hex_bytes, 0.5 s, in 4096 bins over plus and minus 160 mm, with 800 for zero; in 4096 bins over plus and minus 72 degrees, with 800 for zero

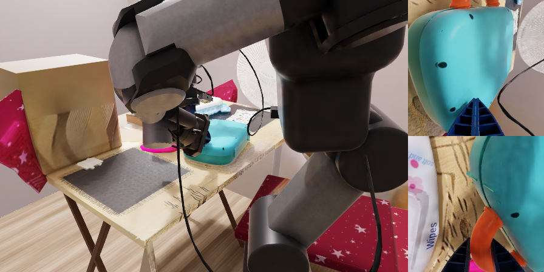R -55 421 1020, 11 92 -38, 55 -38 -75, 23. L 15 377 845, 43 50 75, 24 -87 44, 0. Camera 459, 0 40 92, 100 0 0

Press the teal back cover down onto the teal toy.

800800800800800800FFF7FF79984D7FF801801FFF
